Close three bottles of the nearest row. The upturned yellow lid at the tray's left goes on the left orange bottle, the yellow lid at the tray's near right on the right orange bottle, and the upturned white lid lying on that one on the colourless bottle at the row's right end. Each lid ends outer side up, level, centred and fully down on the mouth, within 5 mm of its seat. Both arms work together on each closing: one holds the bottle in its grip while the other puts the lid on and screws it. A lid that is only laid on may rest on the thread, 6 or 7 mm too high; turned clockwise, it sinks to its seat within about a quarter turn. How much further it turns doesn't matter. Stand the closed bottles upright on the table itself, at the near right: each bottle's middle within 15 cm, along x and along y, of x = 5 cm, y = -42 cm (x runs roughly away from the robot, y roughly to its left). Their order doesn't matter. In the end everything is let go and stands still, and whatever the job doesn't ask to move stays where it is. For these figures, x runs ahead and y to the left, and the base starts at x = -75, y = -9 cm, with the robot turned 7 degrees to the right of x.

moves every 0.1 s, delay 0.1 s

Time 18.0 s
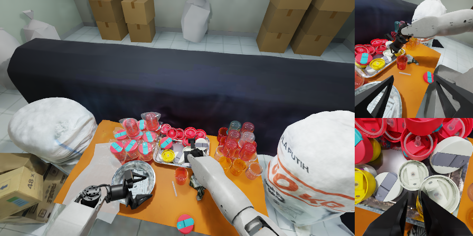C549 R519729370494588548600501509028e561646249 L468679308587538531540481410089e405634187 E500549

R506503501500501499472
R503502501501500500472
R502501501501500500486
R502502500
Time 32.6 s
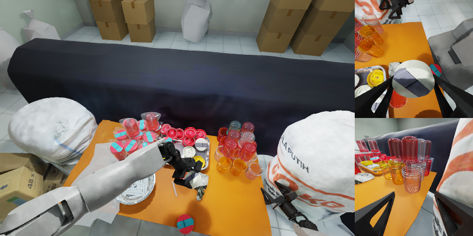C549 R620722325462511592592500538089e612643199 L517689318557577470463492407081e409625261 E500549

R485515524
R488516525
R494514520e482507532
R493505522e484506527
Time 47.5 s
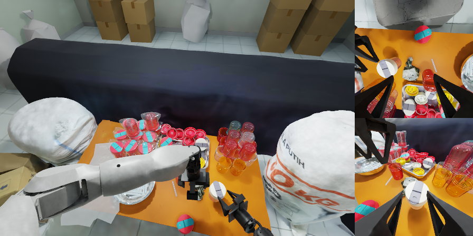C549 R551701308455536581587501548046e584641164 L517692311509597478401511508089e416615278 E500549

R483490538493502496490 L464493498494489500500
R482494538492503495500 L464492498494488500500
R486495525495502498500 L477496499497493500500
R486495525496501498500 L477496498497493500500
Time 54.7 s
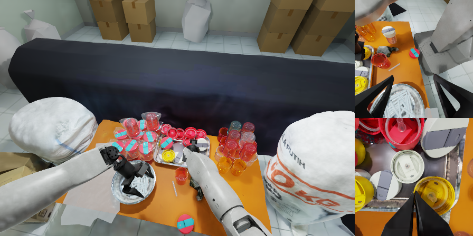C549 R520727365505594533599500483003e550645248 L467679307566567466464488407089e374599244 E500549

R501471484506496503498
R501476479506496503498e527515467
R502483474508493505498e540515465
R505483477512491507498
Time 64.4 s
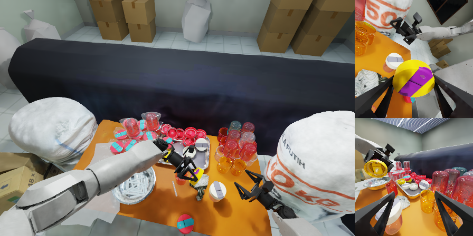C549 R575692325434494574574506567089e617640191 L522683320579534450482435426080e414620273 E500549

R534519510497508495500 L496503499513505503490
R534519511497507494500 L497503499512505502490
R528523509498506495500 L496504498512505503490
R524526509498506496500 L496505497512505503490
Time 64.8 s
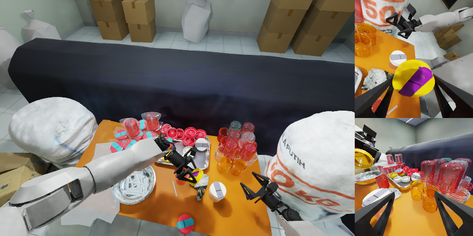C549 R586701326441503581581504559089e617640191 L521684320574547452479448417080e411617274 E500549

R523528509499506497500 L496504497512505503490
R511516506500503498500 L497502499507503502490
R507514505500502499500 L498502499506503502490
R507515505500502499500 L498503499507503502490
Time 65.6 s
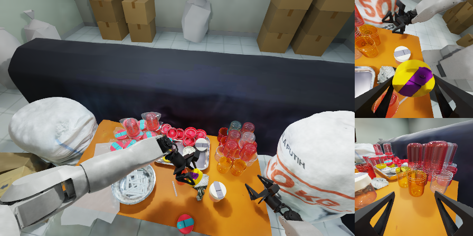C549 R598716329449509586586501551089e613643198 L519686320567561457473466410080e408614274 E500549

R503506503 L498503498503501501490
R502505503501501499500 L498503498
R501503503 L497505497508504502490
R498501502 L496507497515507504490
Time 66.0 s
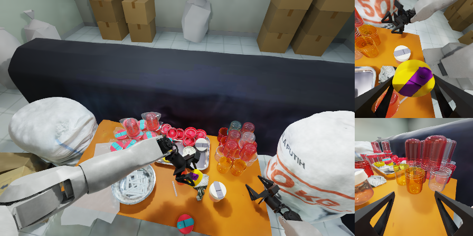C549 R599719330450510586586500550089e612644200 L519687319565564459472470409080e407614274 E500549

R499500502 L496505496518508505490
R499500502e493504500 L496503498518507504490
R499500502e493504500 L496502499510504502490
R498500501 L497501498503502501490
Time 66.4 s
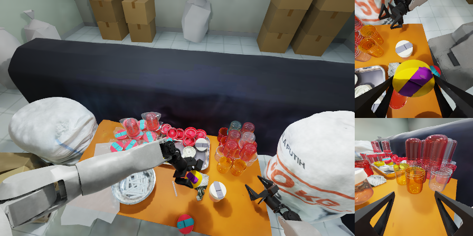C549 R599719330450510586587499550089e611644200 L518688318558576470465490407080e404611274 E500549

L498502499
L498502499
L499502499
L498503499
L499503499
L499502500
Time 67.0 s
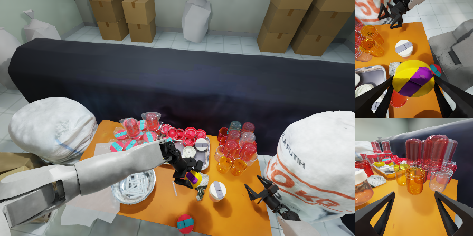C549 R599719330450510586586499550089e610645200 L518688318557577471464491407080e404611274 E500549

hold
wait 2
R495512509
R490523519
R490518521
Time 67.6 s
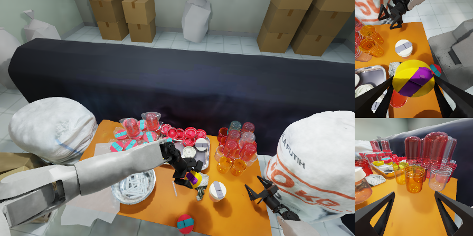C549 R599722331451511586587500550089e608645203 L518688318557577471464491407080e404611274 E500549

R485513525
R486514525
R492515519e480506530
R489506520501500501500e482505525
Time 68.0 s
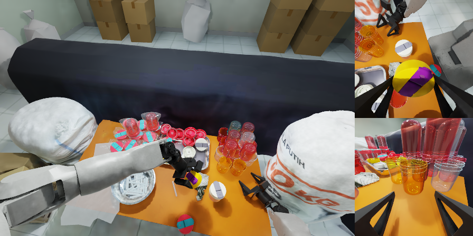C549 R595729339450511586587499550089e602648215 L518688318557577471464491407080e404611274 E500549

R489502521
R489505516
R494501511
R495500510
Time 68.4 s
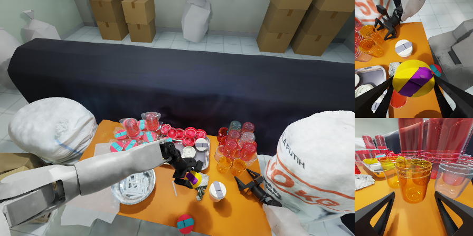C549 R591730345451509587587500550089e597649223 L518688318557577471464491407080e404611274 E500549

R496501508
R495502508
R494502507
R495500509
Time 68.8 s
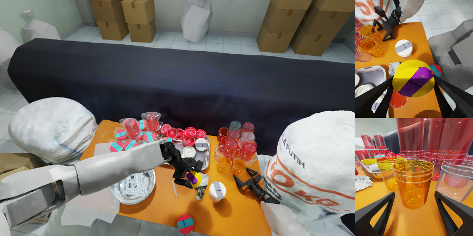C549 R590731348450509586587500550089e596649227 L518688318557577471464491407080e404611274 E500549

R496500509
R496501508e491502508
R497501505e492502505
R497501503
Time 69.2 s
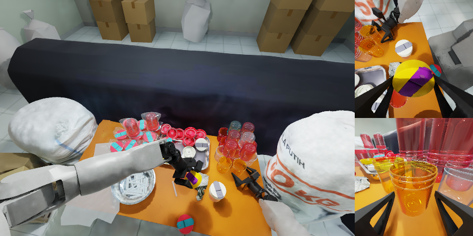C549 R588730351450509586587499550089e594649229 L518688318557577471464491407080e404611274 E500549

R498501500
R499502500
hold
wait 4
R500500500500501500460
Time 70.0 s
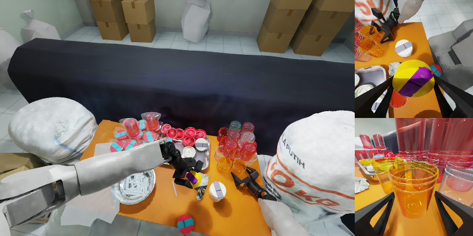C549 R588731351450509586587500550089e593649230 L518688318557577471464491407080e404611274 E500549

R500501500500500500460
R501501499500500500460
R501500500500500500460
R500501499500500500460
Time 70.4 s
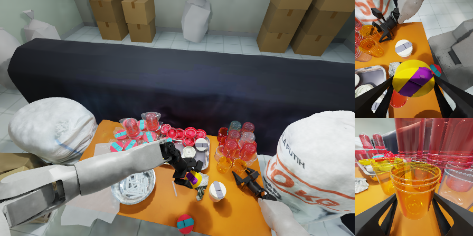C549 R588730351451509587587500549072e593649230 L518688318557577471464491407080e404611274 E500549

R501501500500500500460
R505501492
R510501484
R513498475
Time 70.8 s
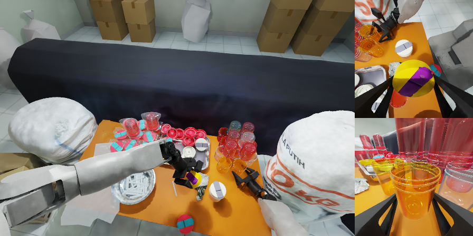C549 R587730351450509586587500550072e593649228 L518688318557577471464491407080e404611274 E500549

R519496469
R516493465
R509492462500502499490
R503494468
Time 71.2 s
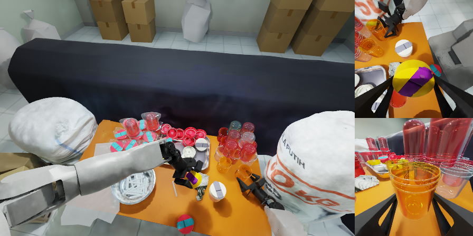C549 R592727340450508586587499550072e597649215 L518688318557577471464491407080e404611274 E500549

R494499466
R489502465499501500490e490501462
R486499465500502500490e486501461
R490501476
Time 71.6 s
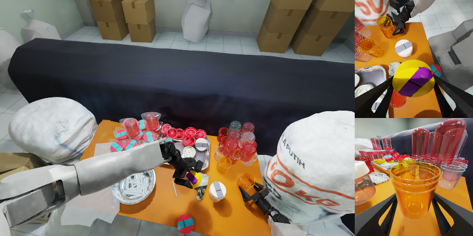C549 R591725328452509587588498548072e598649200 L518688318557577471464491407080e404611274 E500549

R484505473499501501490 L508503492502501503490
R485503468499502500490 L516505485505502507490
R484499465500503501490 L522505479506504509490
R489502473 L521500485504504504490
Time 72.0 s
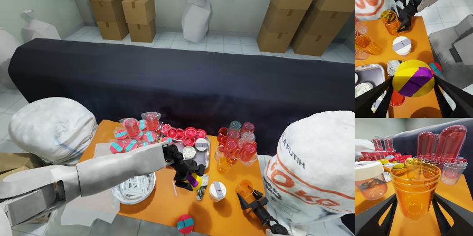C549 R585725318455509589589499545072e594648190 L519691315550582473463492407080e405611275 E500549

R486504475500502500490 L520499488505503504490
R483502474500504500490 L518502487506502507490
R477497471501505501490e475496470 L521504482507503509490
R483499479501503501490e479498479 L520501485504503504490
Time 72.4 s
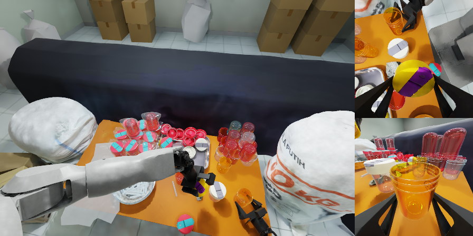C549 R580725308459509591591499542072e590646180 L525692310541589478461495408080e409612277 E500549

R478504478500504501490 L521501486504503504490e516511501
R475503480500506500490 L519503486506503507490e519513501
R471500479500507500490 L523505481506503508490
R477500485500504501490 L522503479502503504490
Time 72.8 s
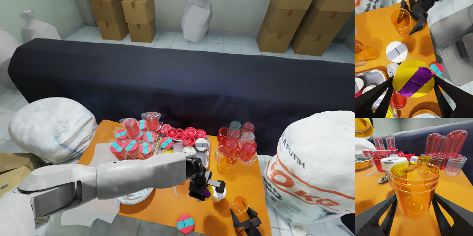C549 R573726299465510593594499535072e581645171 L531693306531594485458499409080e415614279 E500549

R475503484500504501490 L520506483502503503490
R477504485500506500490 L516509490503501503490
R479503486501507501490 L517510490503501503490e519517494
R478501489501505501490 L517508489502502502490e518518492
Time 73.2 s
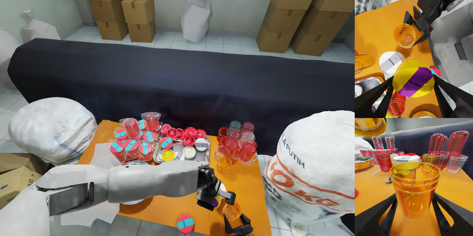C549 R564727293471510595596499529072e573644166 L538696299526596487455500411080e422617280 E500549

R485505492 L515511487
R493506495 L511512489
R496506497 L509510495
R500505498e508502502 L508508498e508513491
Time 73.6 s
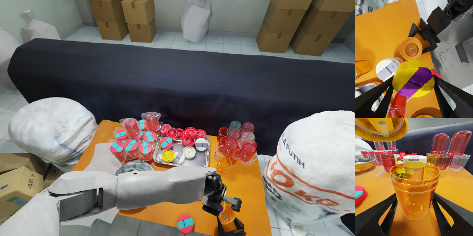C549 R557728290474509596596500526072e567643165 L543699295524596487453499412080e427622278 E500549

R499504500e510502502 L507507497e508514489
R498503500 L507508493
R501504500 L506508491
R501504500 L507507495
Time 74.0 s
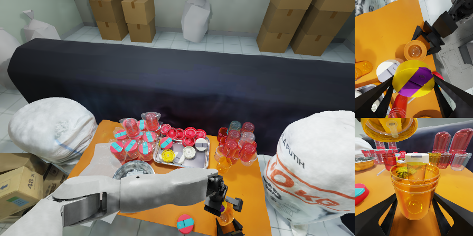C549 R555730289474509596596500526072e568643165 L544701295524596488454500411080e429625276 E500549

R501503500 L506504497
R501502501 L504502498e504507494
R501502501 L503501499e503507494
R501502501 L503502497
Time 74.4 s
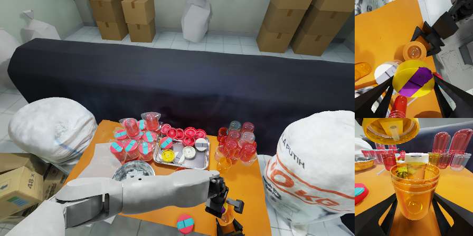C549 R555730289474508596597500526072e568643166 L545703295524596488453501411080e430626275 E500549

R501501501e505501500 L502501498
Re505501500 L502500498
hold
hold
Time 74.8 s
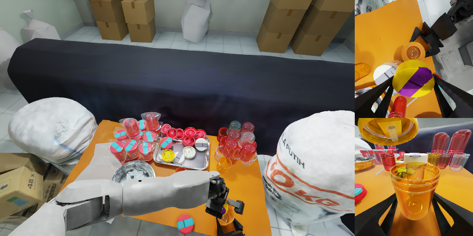C549 R556730289475508596597499525071e569643166 L546703294524596488454500411080e430627273 E500549

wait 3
L509511495499499497490
L518521490499499494490
L519524486498500494490
L513521484497501497490
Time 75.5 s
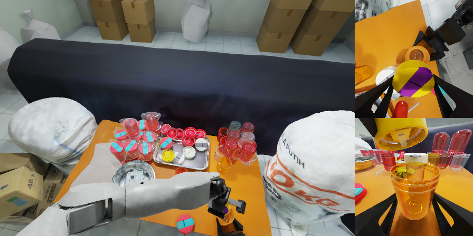C549 R556730289474508596597499526071e569643166 L550707294529595488455503411080e433630271 E500549

L509517491498500498490
L506511498
L505506499
L508502497
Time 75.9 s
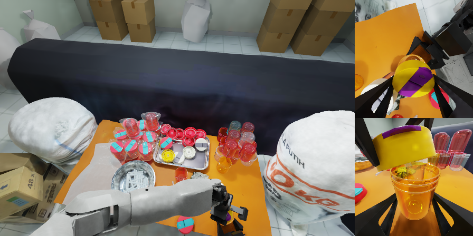C549 R556730289474508596597499526071e569643166 L553713289531594485454501411080e436633268 E500549

L511501496501500501490
L509501496
L506502497504500508490e515504502
L503505498507500514490e523502506
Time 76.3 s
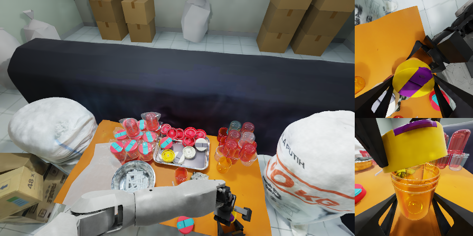C549 R556730290475508597597500525071e570643166 L556713289529595487455501411080e440634268 E500549

L507505496509501516490
L509504495508501516490
L504505498506501514490
L501506501504500510490e519505497
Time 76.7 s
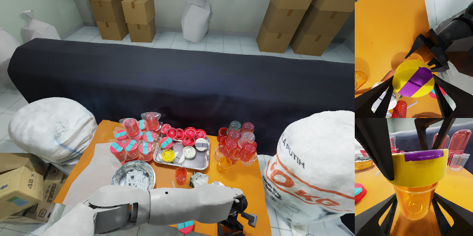C549 R556730289475508596597499525071e570643166 L557715288507600499454502411080e449633272 E500549

L501504501503500505490e509512486
L500505498
L498504497
L498502498
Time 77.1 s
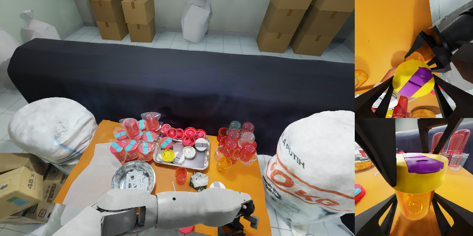C549 R557730290475508597597500525071e570643166 L557716289500600503454503411080e454635270 E500549

L498502499
L498502498
L499501499
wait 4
L499501500500517500490
L500502500500533500490
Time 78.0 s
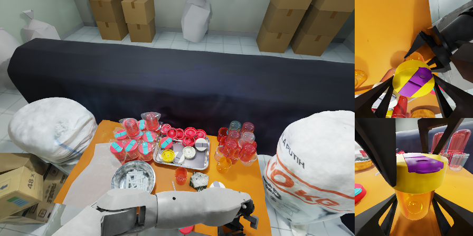C549 R556730290475508596597500525071e570643166 L557717288500600503451502413080e454634271 E500549

L499501501500540501490e501490514
R502501501 L501499504500539501490e502496507
R502501501 L503503502501539500490
L503503501501539500490
